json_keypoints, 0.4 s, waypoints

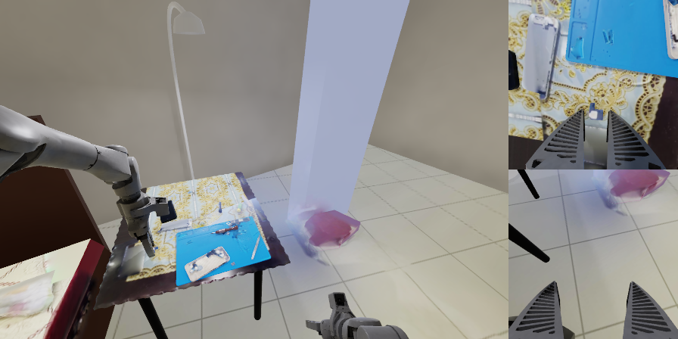R 415 -231 -217, 47 1 -88, -1 -100 -1, 119. L 551 410 15, 0 0 -100, -90 -44 0, 40. Base. Camera 39 26 644, 87 0 -49, 1 -100 0
{"right": {"points": [357.7, -231.5, -111.2, 414.9, -161.2, -216.1, 414.1, -300.2, -217.6]}, "left": {"points": [551.0, 409.7, 135.3, 524.4, 396.7, 15.2, 578.1, 422.7, 15.3]}, "base": [0.0, 0.0, 0.000]}

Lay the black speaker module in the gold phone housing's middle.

{"right": {"points": [357.6, -231.5, -111.7, 414.7, -161.3, -216.7, 413.9, -300.2, -218.2]}, "left": {"points": [550.8, 409.8, 135.3, 527.2, 398.2, 15.2, 575.5, 421.1, 15.3]}}
